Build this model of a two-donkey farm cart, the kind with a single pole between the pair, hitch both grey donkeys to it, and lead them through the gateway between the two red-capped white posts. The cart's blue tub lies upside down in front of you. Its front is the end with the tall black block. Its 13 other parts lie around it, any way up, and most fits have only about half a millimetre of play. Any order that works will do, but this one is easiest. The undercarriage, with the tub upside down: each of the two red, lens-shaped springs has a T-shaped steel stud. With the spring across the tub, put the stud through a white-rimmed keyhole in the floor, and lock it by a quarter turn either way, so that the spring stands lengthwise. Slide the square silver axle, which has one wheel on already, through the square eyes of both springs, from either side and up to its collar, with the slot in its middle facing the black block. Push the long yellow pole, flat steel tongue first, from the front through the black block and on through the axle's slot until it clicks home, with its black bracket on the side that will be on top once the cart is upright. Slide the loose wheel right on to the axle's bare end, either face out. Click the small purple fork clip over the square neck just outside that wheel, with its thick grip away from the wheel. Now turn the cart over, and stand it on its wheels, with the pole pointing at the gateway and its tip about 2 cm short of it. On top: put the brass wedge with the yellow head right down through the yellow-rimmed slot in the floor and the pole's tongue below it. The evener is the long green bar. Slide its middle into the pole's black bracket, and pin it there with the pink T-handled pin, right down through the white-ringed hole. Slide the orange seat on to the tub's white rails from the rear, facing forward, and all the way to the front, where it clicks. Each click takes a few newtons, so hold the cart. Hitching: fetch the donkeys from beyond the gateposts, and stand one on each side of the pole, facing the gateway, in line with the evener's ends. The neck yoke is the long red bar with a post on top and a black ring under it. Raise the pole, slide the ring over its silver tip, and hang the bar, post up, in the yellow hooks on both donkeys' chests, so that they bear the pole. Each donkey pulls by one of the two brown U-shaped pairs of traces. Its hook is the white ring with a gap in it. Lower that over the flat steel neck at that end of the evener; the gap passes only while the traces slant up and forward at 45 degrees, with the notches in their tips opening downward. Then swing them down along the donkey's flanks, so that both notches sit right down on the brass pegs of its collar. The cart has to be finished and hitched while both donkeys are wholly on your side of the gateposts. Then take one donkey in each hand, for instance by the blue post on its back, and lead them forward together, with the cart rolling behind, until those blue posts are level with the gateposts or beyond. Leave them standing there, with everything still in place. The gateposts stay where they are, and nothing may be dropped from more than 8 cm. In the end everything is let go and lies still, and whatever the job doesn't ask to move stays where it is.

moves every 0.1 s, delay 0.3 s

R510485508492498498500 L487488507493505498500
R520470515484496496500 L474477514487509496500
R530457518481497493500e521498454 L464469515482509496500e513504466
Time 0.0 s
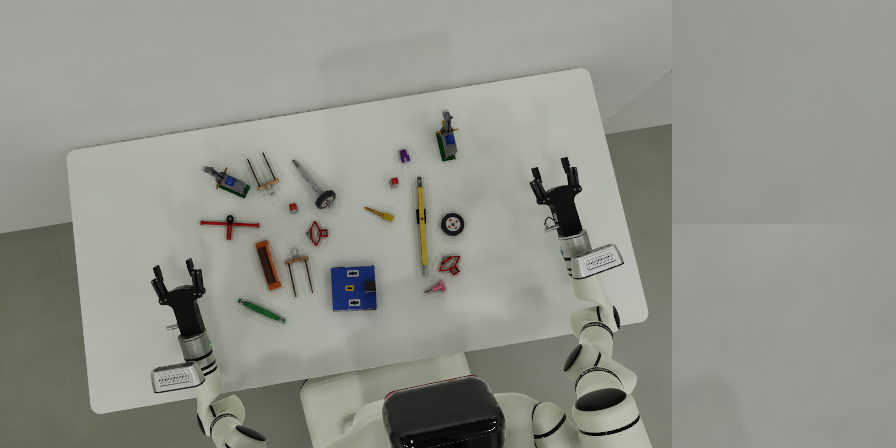C581 R603802329467478592593510535060e610777228 L418795274475465590597483520060e458777190

R534451519479497492500e545484470 L460466515481509496500e482496470
R533451518481497490500 L460468513482508498500
R530459517482497490500 L463473514482509498500
R520469511482497491500 L464470515483509499500
R512474505483497490500 L465468516483509499500
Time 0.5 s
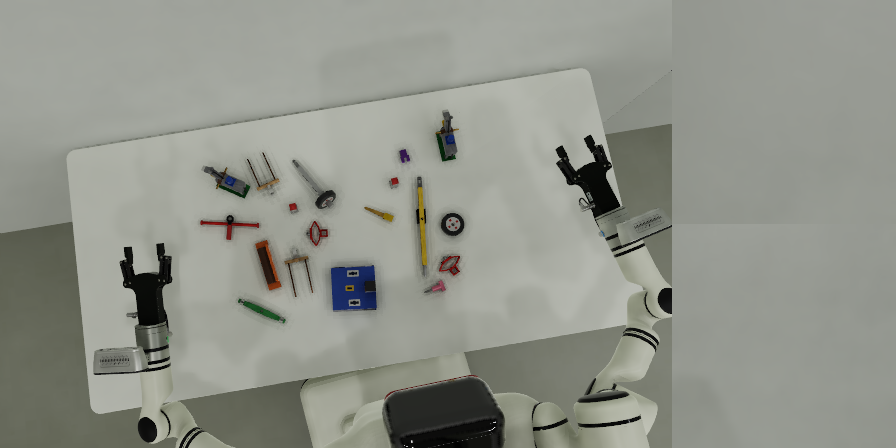C581 R612787337460506591590518539060e619774216 L406783282489488599597475507060e458777180

R495489489484497490500 L476473512484508500500
R483499478486498490500 L486477508485507501500
R482506478489499492500 L494486505489505500500
R484505479490499492500 L509493499490502502500
R480507476489500493500 L525503493487501501500
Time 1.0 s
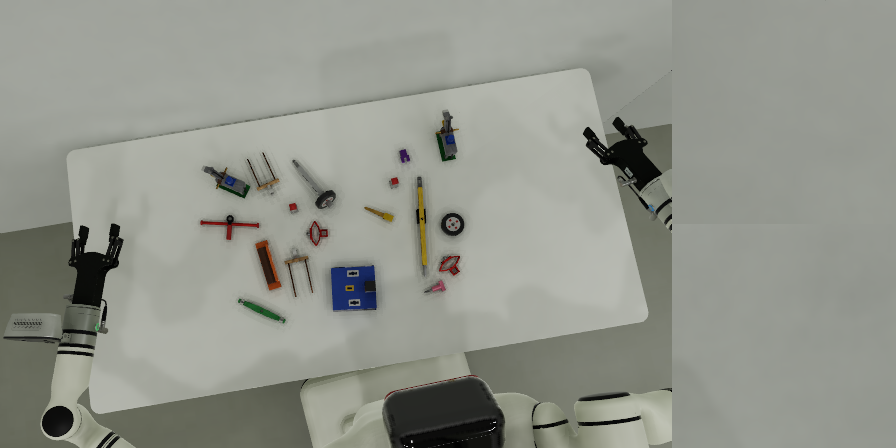C581 R616775338459539582591519536060e645752219 L391771288505518598595468501060e431761178

R477508474489499492500 L528507489486501502500
R478508475489498492500 L526508487487500503500
R479507476489499492500 L529508487488500504500
R478506477490499493500 L531509487488500504500
R484503485494498495500 L519506491492500503500
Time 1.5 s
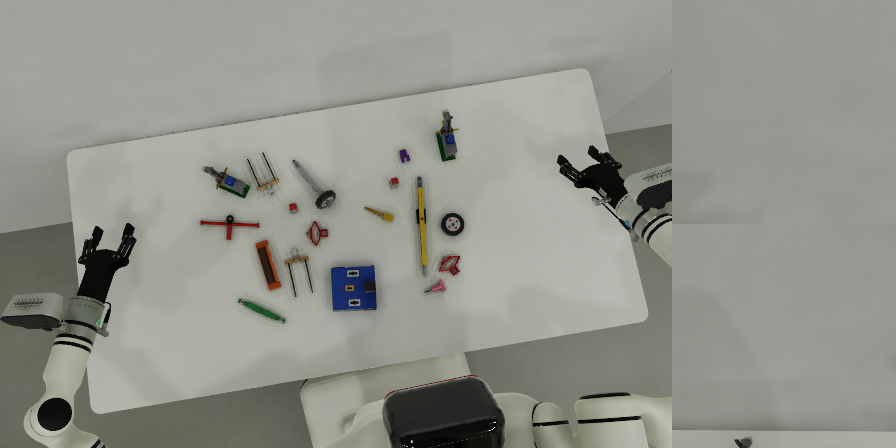C581 R606779325464559572593517533060e651739217 L400770287508539592594468505060e425752172

R485503485493499495500 L519506491492501503500
R481505480490500494500 L527508489490500502500
R476504477490498493500 L534508488488501503500
R484502486494498495500 L520506491492500503500
R484502486494498496500 L520505492492501503500
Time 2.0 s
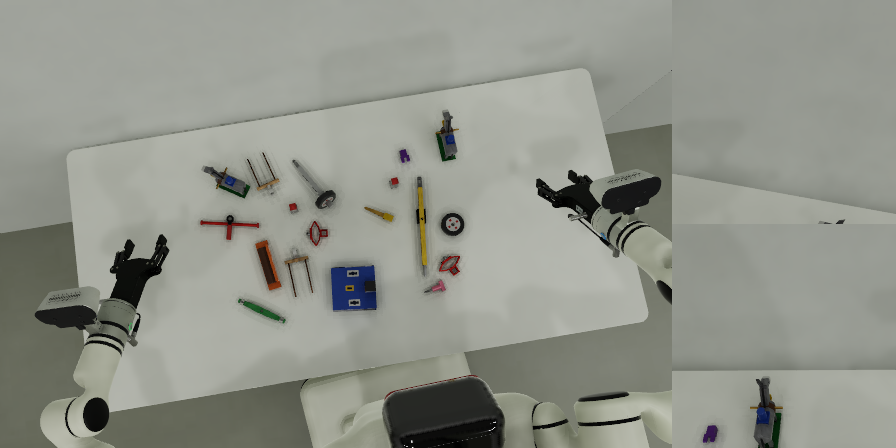C581 R597782314471574560595514529060e653731224 L414774282507555583595471511060e422746166

R481505480491500495500 L528508490489500502500
R476504477490499494500 L534506490489502503500
R483501486494498496500 L521503494493502503500
R483501486494498496500 L521504493492501502500
R481505479490500495500 L529506490490500502500
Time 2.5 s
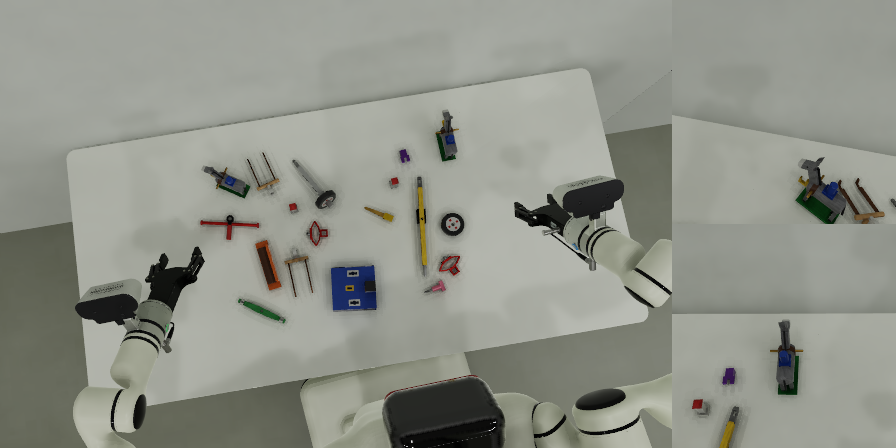C581 R587785304478585547596510527060e650725238 L429778277505569572595475517060e419739169

R475504477489498494500 L535505490489501503500
R482501486494498496500 L522502495493501502500
R481501486494498497500 L522501496493502502500
R480505479490500495500 L529506490490501502500
R475505477489499495500 L535505490489502503500
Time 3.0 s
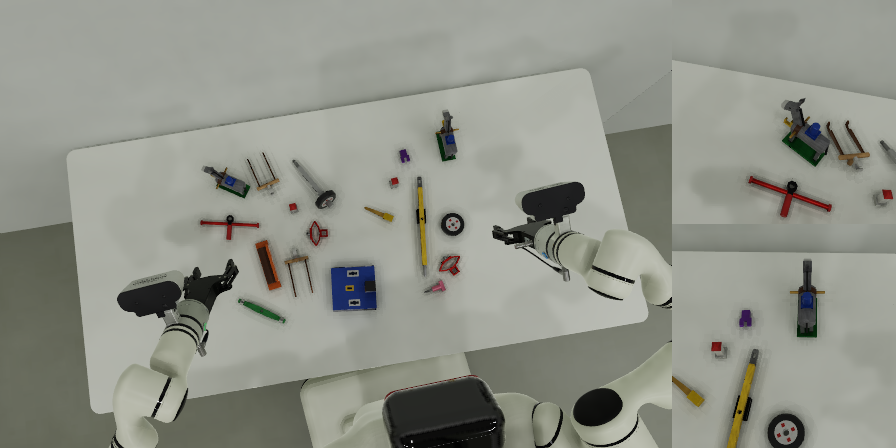C581 R578787294485593533596506527060e640721255 L442781272504581559596480521060e415734181

R482502486494498497500 L524502495493502502500
R482503485493499496500 L525501496494502501500
R480505479490500495500 L530506490490500501500
R474505475489498495500 L537506490489502501500
R483503484493499496500 L526502495493502501500
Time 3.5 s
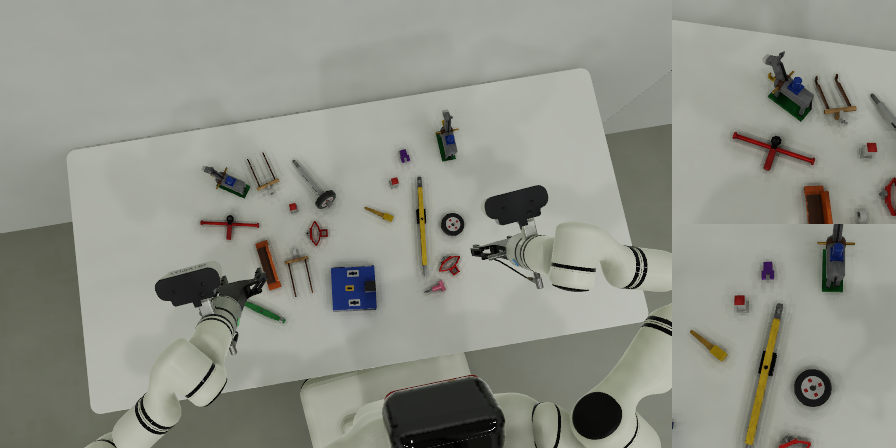C581 R570789285492598518597503526060e627720267 L455784268502589545596486524060e416730198

R492500494 L525503494493502501500e520502534
L530506490490501502500e526501539
L536507490489502501500
L526503494492502501500
L521503494494501501500
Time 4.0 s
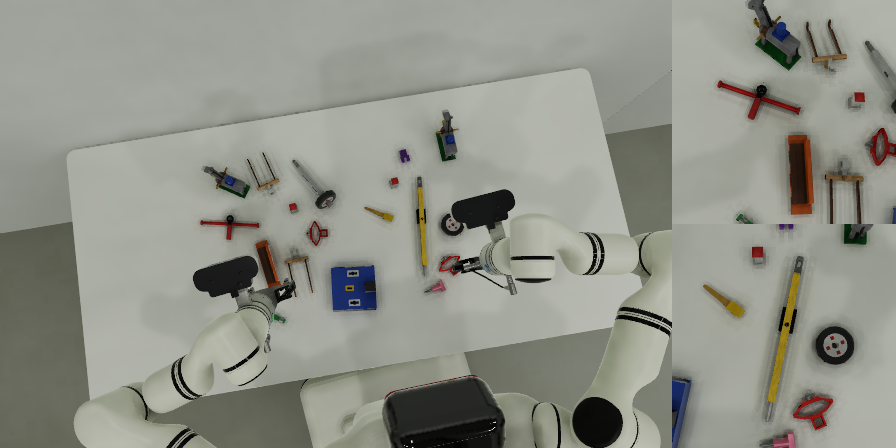C581 R563791277498600507596500526060e614721274 L468787263500596529596492526060e424728217

L519504493494500501500
L519503494494501500500
L515502495495501500500e511491511
L512502496496501500500e508490509
L509501498497500500500
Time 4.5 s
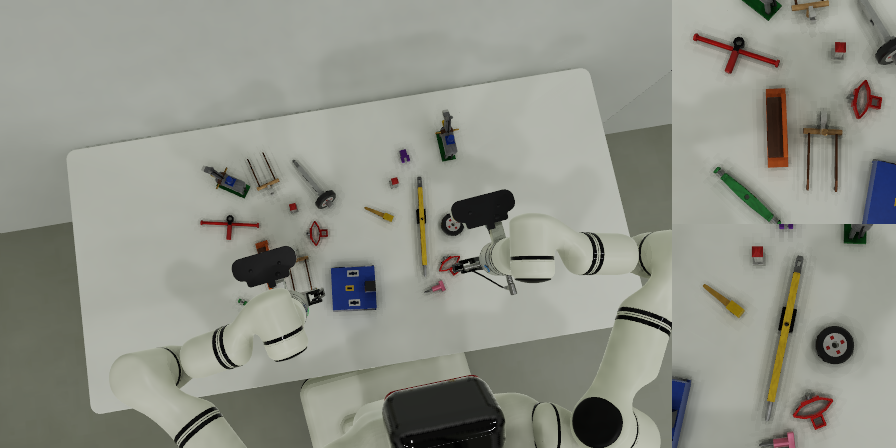C581 R563791277499600507596500526060e614721274 L480790259499599516596497527060e434728230

L508501498
L508501497498501501500
L507501497497501501500
L507502497
L505502498498500500500
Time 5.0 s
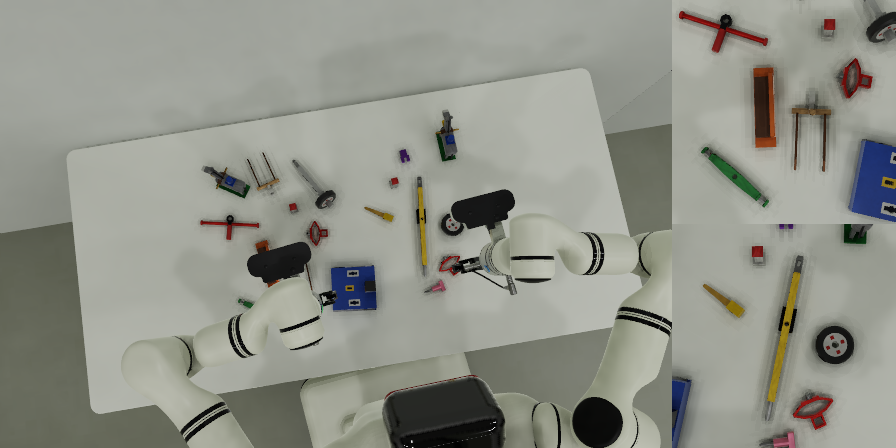C581 R563791277499600507596500526060e614721274 L485791258499599510596499527060e438725234

L503501499e501493502
Le499493501
hold
hold
hold
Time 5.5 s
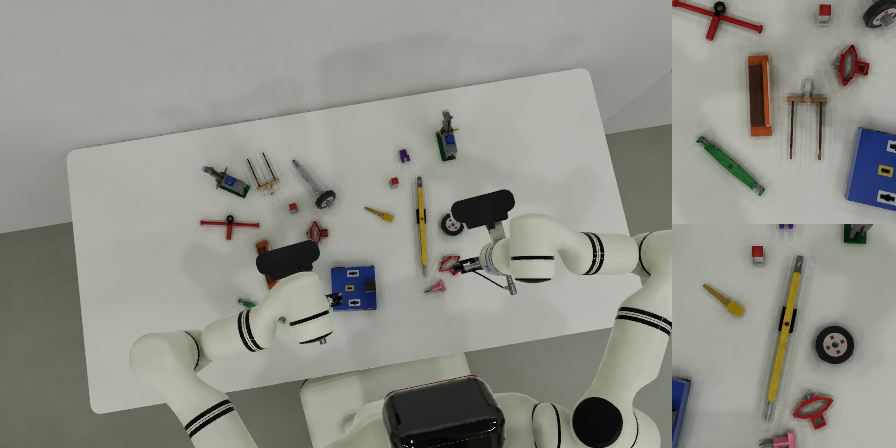C581 R563791277499600507596500526060e614721274 L488791257498600507596500526060e441725236

R489509504500493503469 L506503500500493499500
R477519508500485506469 L512506499501486498500
R482516506500490505479 L510505499501491499500
R482515506501491505495 L510506499500491499500
R477519509502485506500 L513508499500485499500
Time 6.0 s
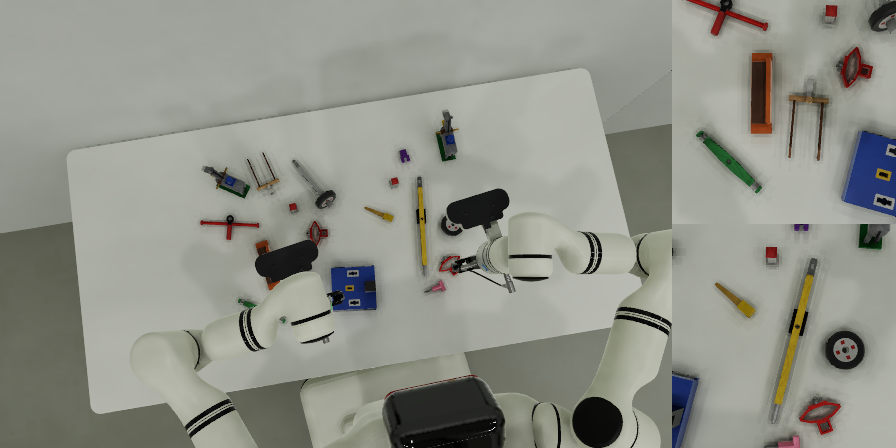C581 R559793278495600507594502534042e614723274 L489792257499600507594499534060e441724236

R483515506501490505500 L510506498500491499500
R483516507501491505500 L511506498500491498500
R477520509502486506500 L512507499500485498500
R482515506501490504500 L510506498500491499500
R482515506502490505500 L510506499500491499500
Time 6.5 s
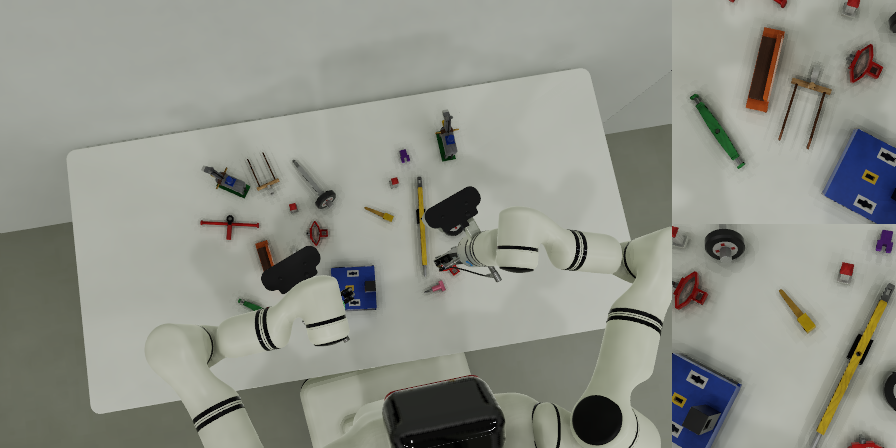C581 R550801282485599507584509554029e613730273 L494795257499600507585497553060e445727238

R476519510504486506500 L513508498500486498500
R483515506502491504500 L510506498500490499500
R483515506502490505500 L510506498500490499500
R477519509504486506500 L512508499500486498500
R483516506503491504500 L510506498500491499500
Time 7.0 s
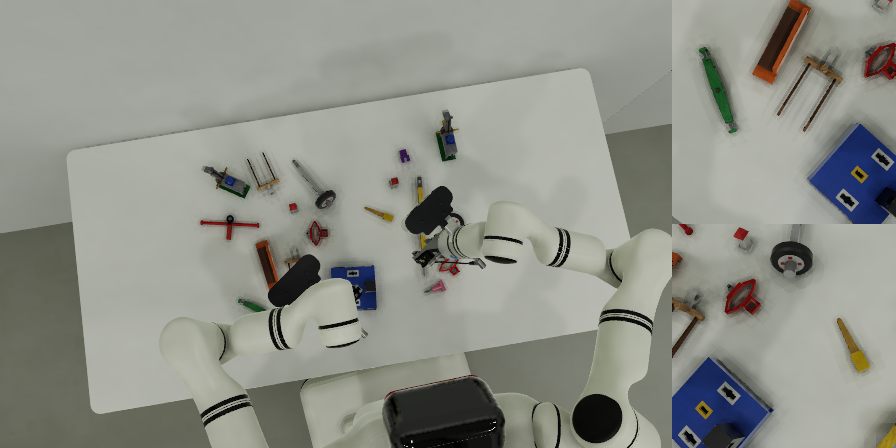C581 R539810286475597506568513572029e611737272 L499798256500600507570494571060e449730239

R482515507503491505500 L510506498500490499500
R477519510505486507500 L512508499500485498500
R484515506503491505500 L510506498500491499500
R483515506504491504500 L510506498500491499500
R477519510506487506500 L512508498500486498500
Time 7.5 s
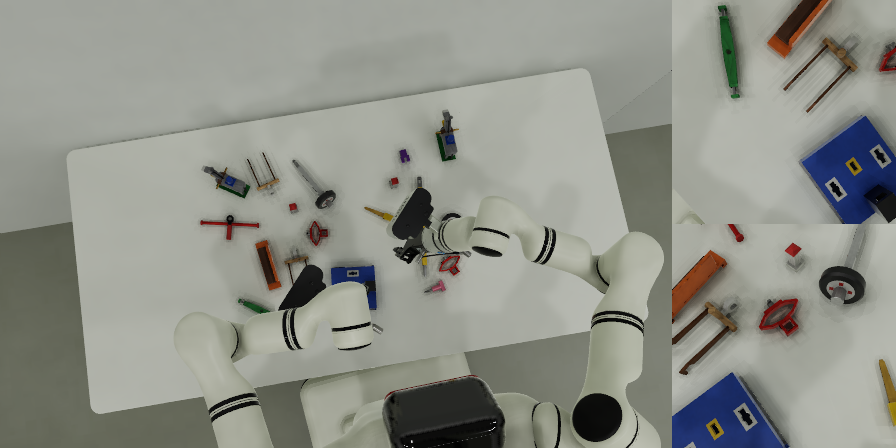C581 R529818289465593506549513586029e608743270 L505801256501600508551493585060e453733240

R482515506503491505500 L509506498499490498500
R483515506504492505500 L510506498499490499500
R476519509507487506500 L512508499500485498500
R483516506504491504500 L510506498500491499500
R484513506504493504500 L509506498499491499500
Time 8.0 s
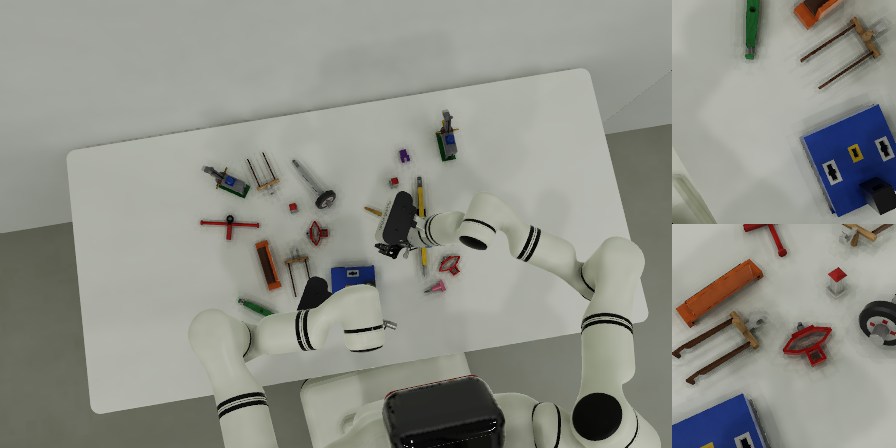C581 R520825293457590505533511594029e604749269 L509804255502600508535492593060e457736241

R481513508506491505500 L510506498500489499500
R481514506505491505500 L510506497500490499500
R489508503502495503500 L506504498500495499500
R491506503502497503500 L504504499500496499500
R490506505504496503500 L504504499500494499500
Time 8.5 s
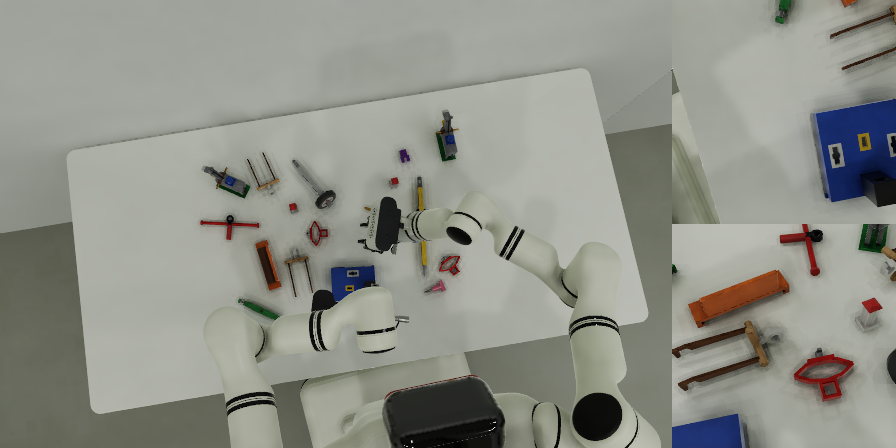C581 R510834297447585505511501599029e598754266 L515807255503600508511492599060e462740241

R490507504503496503500 L505504499499495499500
R492505503502497502500 L504503499499496500500
R493503503502498502500 L504502499500496500500
R493503503502498502500 L504502499500497500500
R494504503501498502500 L503502500500498500500
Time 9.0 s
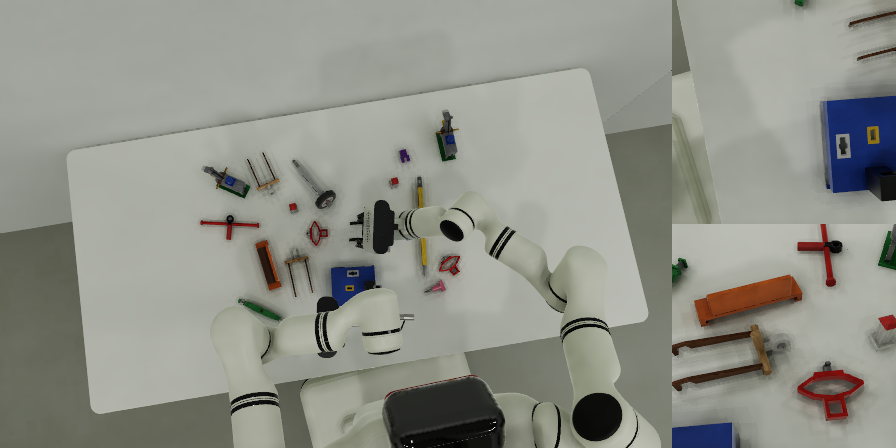C581 R505838298443582504503497600029e594757265 L517809254504600508501492600060e464742241

R494503503502497502500 L502502500500497499500
R495502503 L502502500
R497501502 L501501499
R498500501 Le500496502
hold
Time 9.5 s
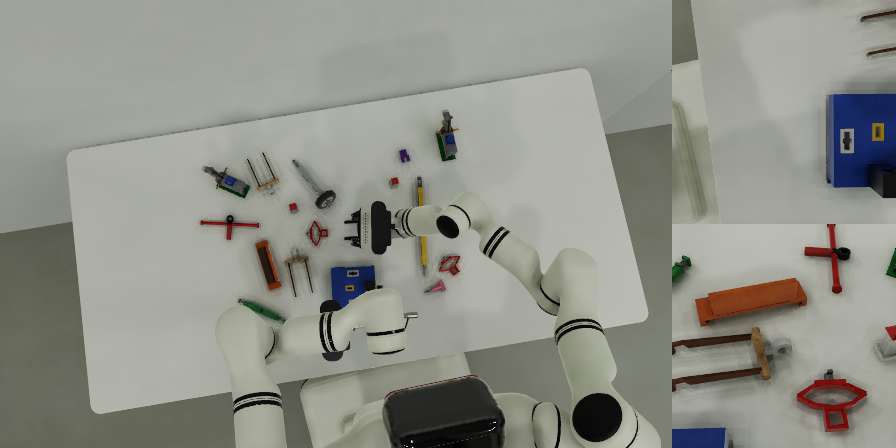C581 R503840299441581504498493600029e591758264 L518809254504600508495492600060e465742241

hold
hold
hold
R488500500
R478501498
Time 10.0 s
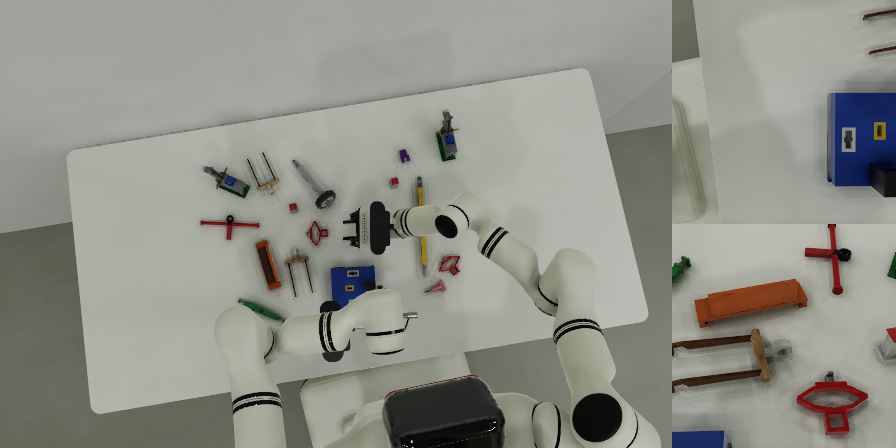C581 R502840299441580504498493600029e589758264 L518810254504600508495492600060e465742241

R475500496
R481503498
R486505500
R489505500
R493503500500499500500
R495503500
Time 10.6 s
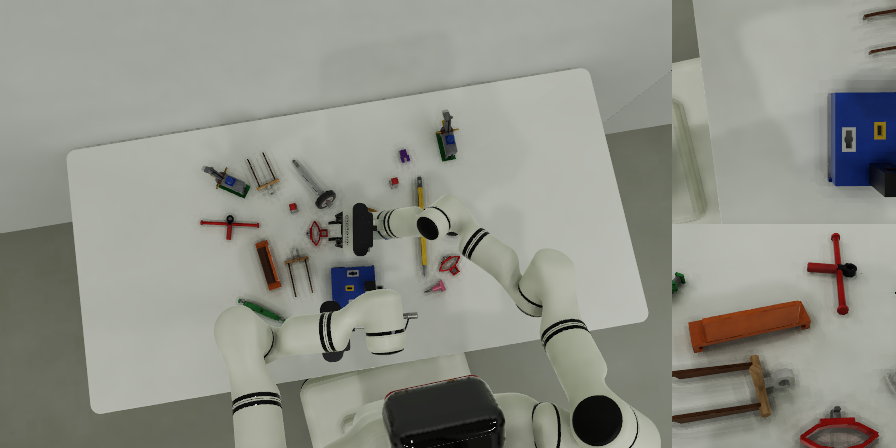C581 R493842299441580504498493600029e581757263 L518810254504600508495492600060e465742241

R495505500
R495506499
R496504499
R497503500
R497503501
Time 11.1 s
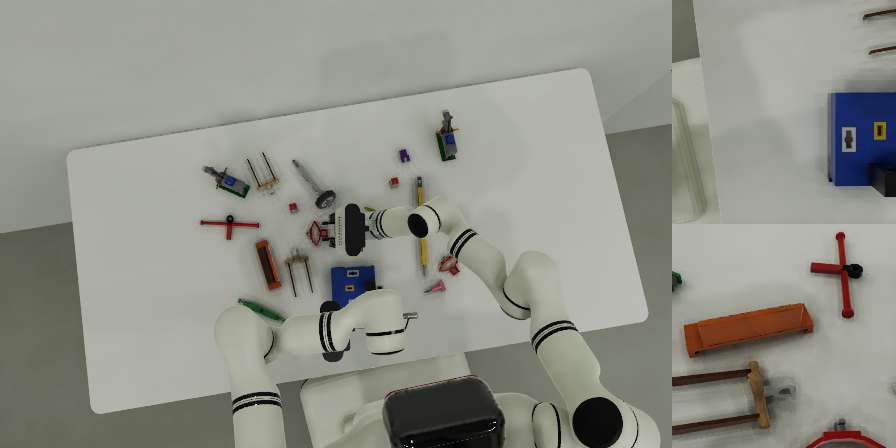C581 R490844299441580504497493600029e575757262 L518810254504600508495492600060e465742241

R497502500499500500471
R498502500499500500471
R499501499500501500482
R500501499500501500484e504499503
R502501500500499500484e502498503
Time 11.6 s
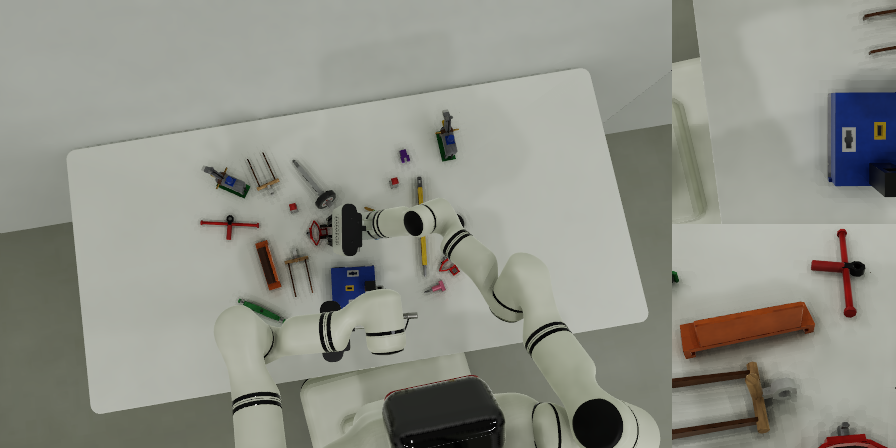C581 R489846299441580504497493600018e571756261 L518810254504600508495492600060e465742241

R503501502500500499484
R502501501
hold
hold
hold
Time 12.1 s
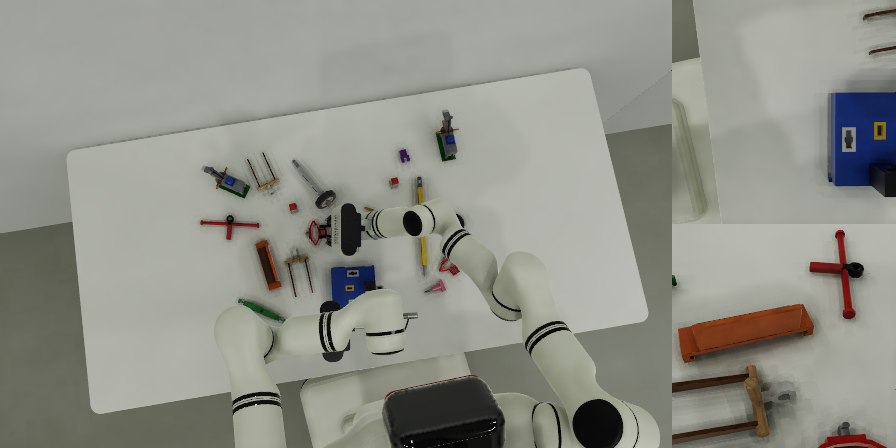C581 R488846299441580504497493600017e570755262 L518810254504600508495492600060e465742241

R501489500 L497496514500500500476
R502478500 L493491528500500500476
R501473502 L491488534501498500484
R503470501499502501490 L495492519
R503465500496505502490 L499497506
